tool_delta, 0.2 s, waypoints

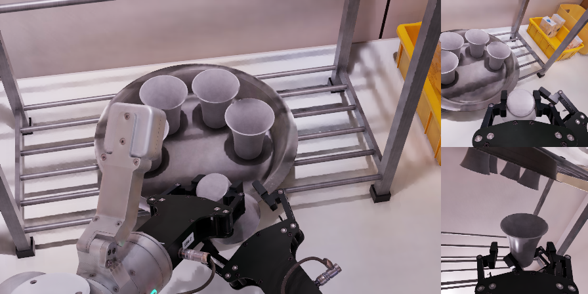R 15 600 394, -51 6 86, -80 34 -50, 69. L -6 577 411, 44 39 81, 90 -27 -36, 36. Camera 782, 0 78 63, 100 0 0

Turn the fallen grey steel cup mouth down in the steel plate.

R506495472499498488501 L500500500500500500464
